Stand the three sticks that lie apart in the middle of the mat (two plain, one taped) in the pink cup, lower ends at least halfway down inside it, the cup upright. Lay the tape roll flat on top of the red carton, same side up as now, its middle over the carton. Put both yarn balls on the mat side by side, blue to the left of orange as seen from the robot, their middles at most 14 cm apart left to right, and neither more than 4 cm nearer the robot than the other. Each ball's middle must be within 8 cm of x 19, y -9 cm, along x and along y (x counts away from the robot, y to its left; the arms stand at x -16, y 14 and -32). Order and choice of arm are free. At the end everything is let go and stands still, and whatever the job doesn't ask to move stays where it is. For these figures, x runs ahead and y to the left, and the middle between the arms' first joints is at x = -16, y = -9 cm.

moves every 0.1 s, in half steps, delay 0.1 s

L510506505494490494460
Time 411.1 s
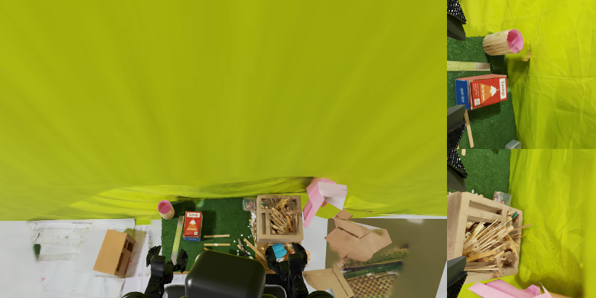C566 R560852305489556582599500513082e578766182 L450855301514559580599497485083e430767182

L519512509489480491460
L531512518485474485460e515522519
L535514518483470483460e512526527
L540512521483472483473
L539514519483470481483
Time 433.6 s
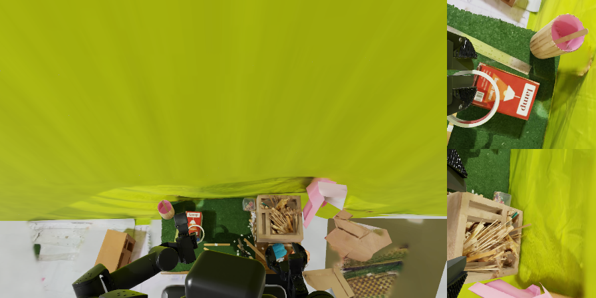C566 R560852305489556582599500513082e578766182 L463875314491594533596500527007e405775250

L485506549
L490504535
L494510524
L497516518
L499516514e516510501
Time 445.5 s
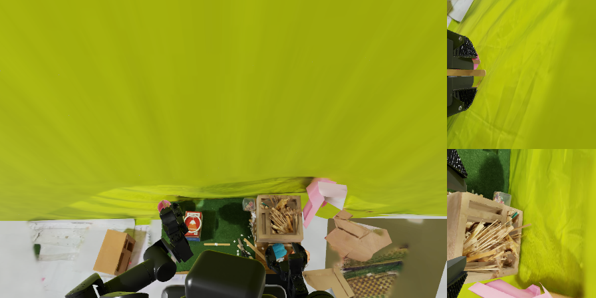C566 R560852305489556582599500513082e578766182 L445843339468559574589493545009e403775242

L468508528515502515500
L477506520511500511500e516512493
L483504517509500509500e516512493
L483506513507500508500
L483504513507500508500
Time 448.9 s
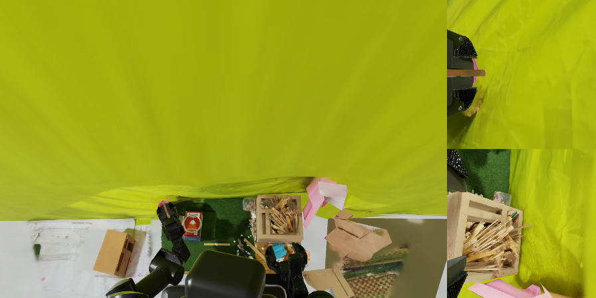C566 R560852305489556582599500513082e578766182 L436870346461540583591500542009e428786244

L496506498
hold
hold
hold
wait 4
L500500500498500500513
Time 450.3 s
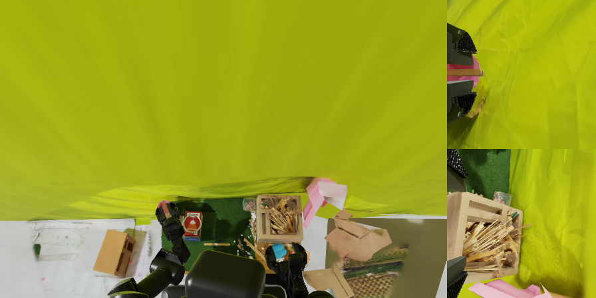C566 R560852305489556582599500513082e578766182 L436870346461540583590500543021e428786243

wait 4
L507484485496496496500
L514466471493492490500
L531464458491488483500
L542470447486484477500
L532484468491490485500
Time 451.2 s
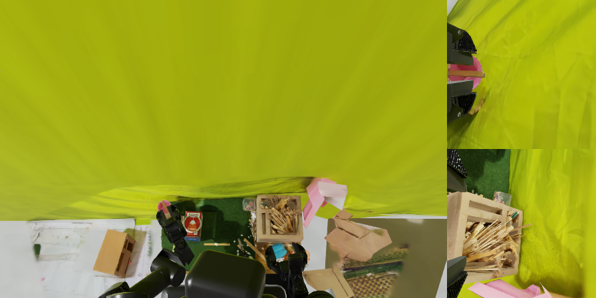C566 R560852305489556582599500513082e578766182 L441864338458550576585494552021e422785240

L530498476491490483500
L538508465484482477500
L554512464482480473500
L554516466484478471500
L550518468484478473500
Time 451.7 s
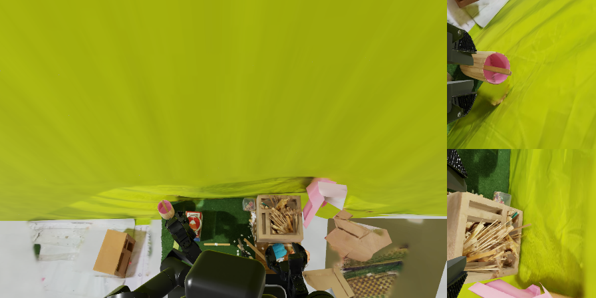C566 R560852305489556582599500513082e578766182 L450865330459567562574486565021e424786236

L550520468484478473500
L550520470484478471500e539510485
L548520469482478471500e539510485
L548520467482478473500
L548520469484478473500
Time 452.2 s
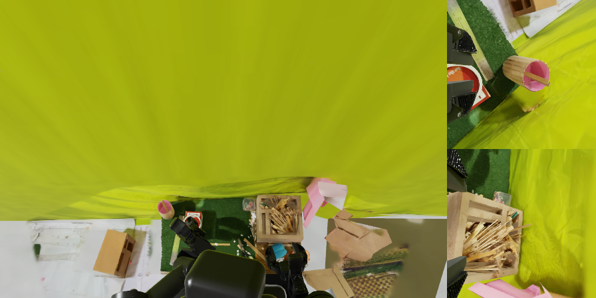C566 R560852305489556582599500513082e578766182 L462871322467584543556481581021e432788234

L550520468484478473500
L548520469482478473500
L550520470482478473500
L548520471484476473500
L548524469484476473500e515502511
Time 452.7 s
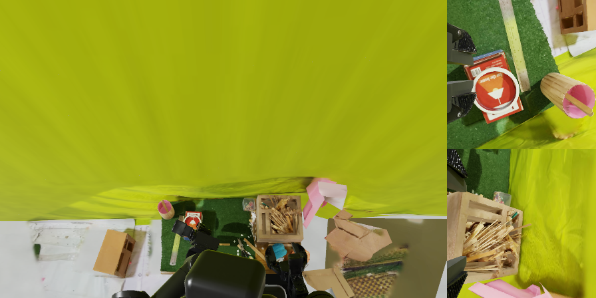C566 R560852305489556582599500513082e578766182 L475876314482595524534483592021e440789233

L546528469482478473500e507500516
L541532477484480475500
L539538479484478473500
L525550484484480477500
L513552491487484481500e498498526
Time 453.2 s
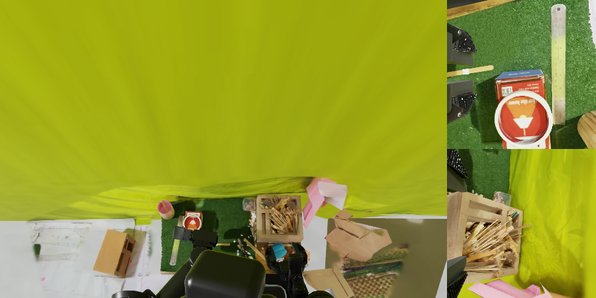C566 R560852305489556582599500513082e578766182 L485885307502600507513492599021e444789235

L508544497491486485500e490498531
L500528502495492492500
L502524500496494494500
L502522500496496494500
L502518502496496494500e490498523
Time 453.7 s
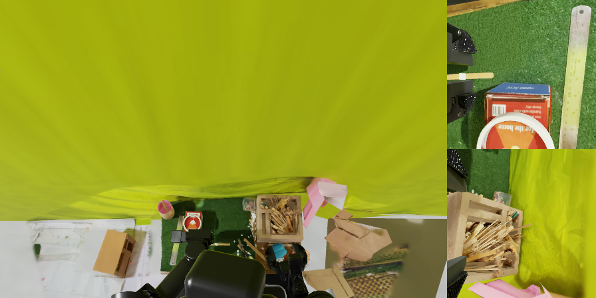C566 R560852305489556582599500513082e578766182 L486894306511599502505498600021e443789240

L502516504498496494500e486496523
L498514504
L500514500498498498500
L502514500498496496500
L502512504498496496500e491496519
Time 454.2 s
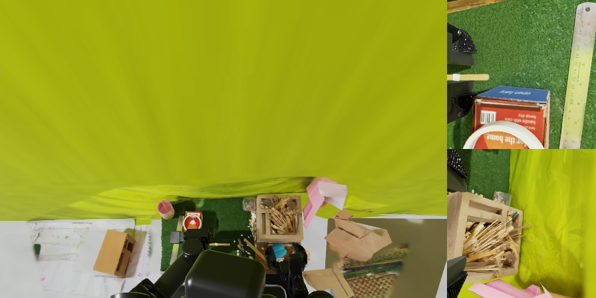C566 R560852305489556582599500513082e578766182 L486897307514599500502500600021e442789243

L502508502e489496517
L498502504
hold
hold
hold
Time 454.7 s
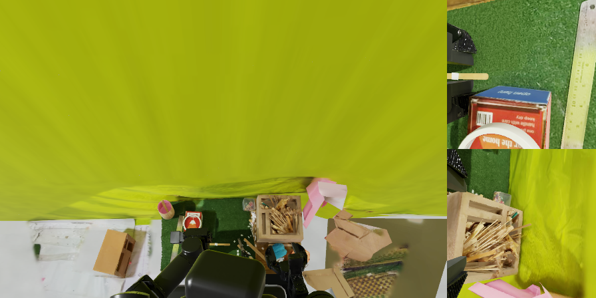C566 R560852305489556582599500513082e578766182 L486898307515599499501501600021e442788246

L498504504
L497508508
L500506506
L502504504
L502504502e489496513
L502502502e487496515
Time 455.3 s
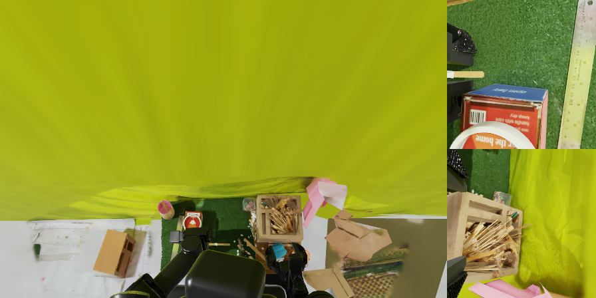C566 R560852305489556582599500513082e578766182 L486900307515599499500501600021e442788247

L498502502
hold
L502502500
L502502502
L504502502e491496513
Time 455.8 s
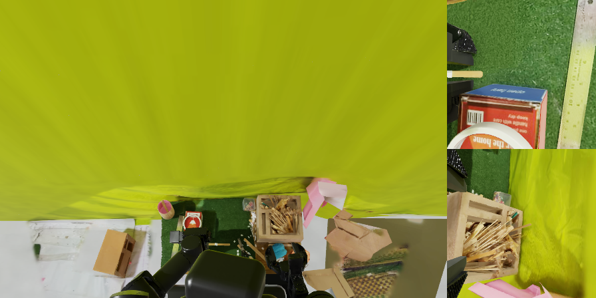C566 R560852305489556582599500513082e578766182 L485900308515599499501501600021e440787249

L500500500
L500500500
hold
L504498500
hold
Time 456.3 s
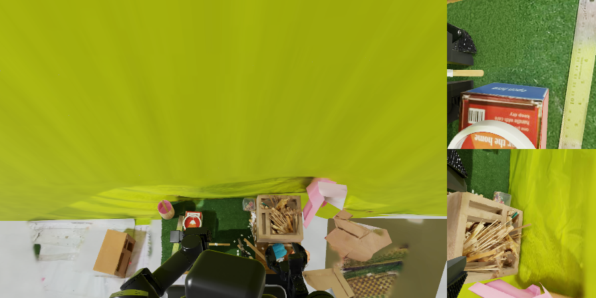C566 R560852305489556582599500513082e578766182 L486900308515599499501501600021e439787250

hold
hold
L502500498500498500486
L500500498500498500486
L502500500500500498490
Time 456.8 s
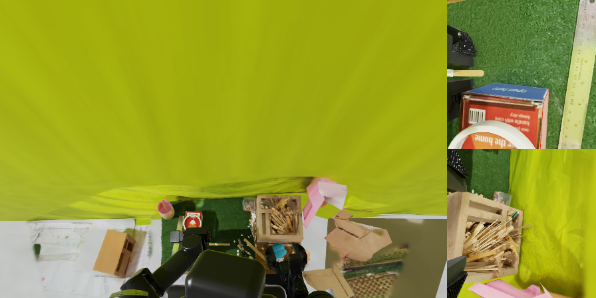C566 R560852305489556582599500513082e578766182 L486900308515599499500501600010e439787250

hold
hold
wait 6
L500474500502502502500
L500450498504506504500
L506424498511516507500
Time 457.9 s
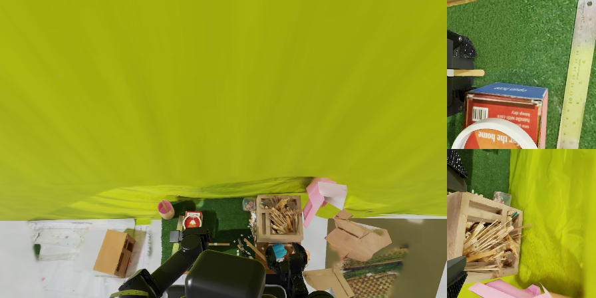C566 R560852305489556582599500513082e578766182 L485895308514599500502499600009e436787249

L508410497517526509500
L512406497519530511500
L510410493519530513500
L508412497521532513500
L504412502521532513500
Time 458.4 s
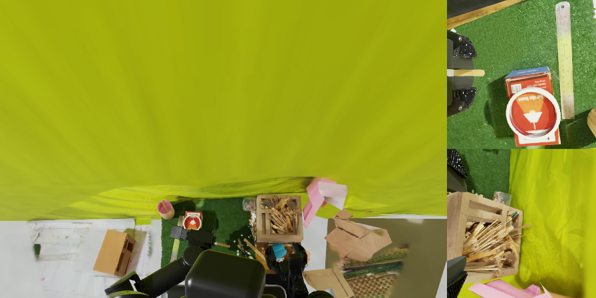C566 R560852305489556582599500513082e578766182 L486873307505599514527485595009e425785246

L493418511521528515500
L485424517521528517500
L474432524521526519500
L466436530521526521500
L456444537522524523500
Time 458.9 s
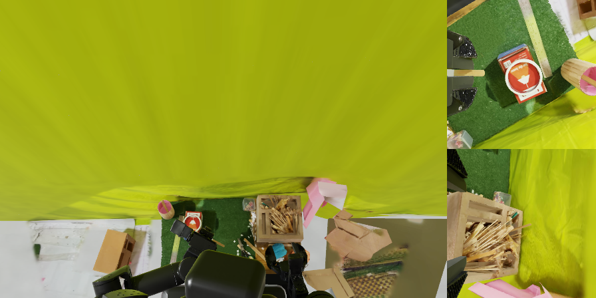C566 R560852305489556582599500513082e578766182 L480855312494595532552475582009e414780249

L449448544522522523500e463478509
L449454544520518523500e466478504
L449458542519516521500
L466472528513512515500
L464476529515512517500
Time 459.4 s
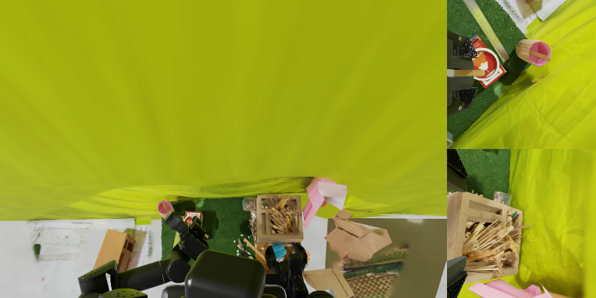C566 R560852305489556582599500513082e578766182 L467845322484586549569474568009e406775251

L456474537520516523500
L468482526513510515500
L466488528513508517500
L456488537520512525500
L445494544522512529500e493498488
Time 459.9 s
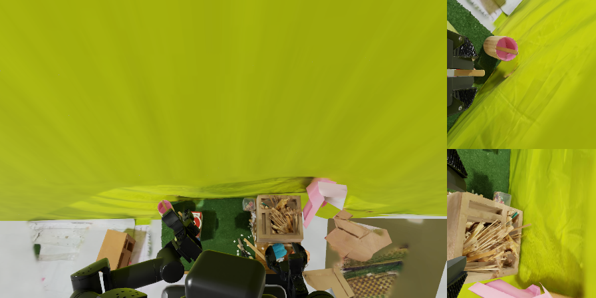C566 R560852305489556582599500513082e578766182 L457840330475573563579478557009e402772252

L447500542522510529500e499504486
L444506536522506529500
L450510536520506529500
L473508520511504517500
L479506519511504515500
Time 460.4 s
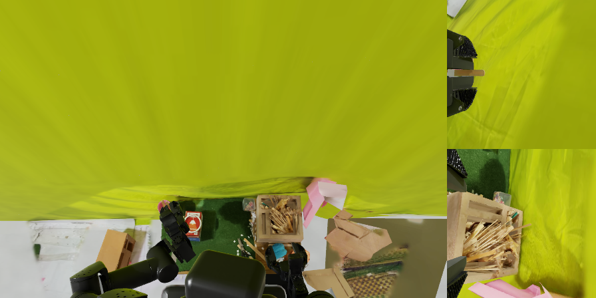C566 R560852305489556582599500513082e578766182 L444842339464555576587490549009e402772250

L478502526515504517500e515514489
L475506522513504515500e515514487
L483506511507502510500
L485504511507502510500
L489500513509502507500
